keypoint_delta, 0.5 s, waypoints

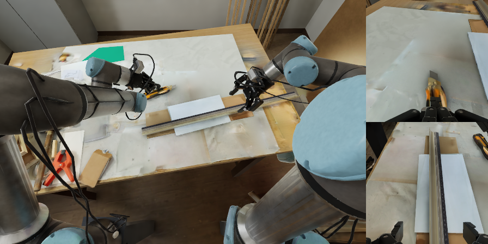R 208 652 422, -55 82 -15, -26 0 97, 88. L -141 707 562, 65 71 26, 36 0 -93, 0. Camera 755, -2 89 46, 100 2 0

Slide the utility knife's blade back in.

R500500500 L507515504500500500500500500
